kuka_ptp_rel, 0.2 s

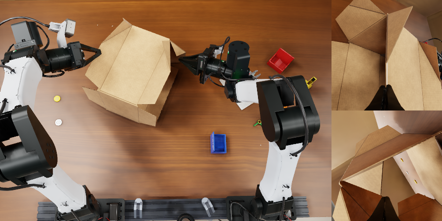R joints 10 125 59 45 -54 101, 457 -34 101, 40 89 -21, -54 4 -84, 0. L joints 16 110 80 -37 59 4, 440 223 182, 43 -78 -46, -26 -60 76, 3. Camera 32 32 908, 30 -1 -95, -2 -100 0

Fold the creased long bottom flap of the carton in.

R: PTP_REL {A1 -0.04, A2 -11.20, A3 -10.70, A4 -1.29, A5 0.34, A6 -9.50}
L: PTP_REL {A1 0.00, A2 -0.06, A3 -0.25, A4 0.60, A5 0.10, A6 -0.06}
L: GRIP(0.0)
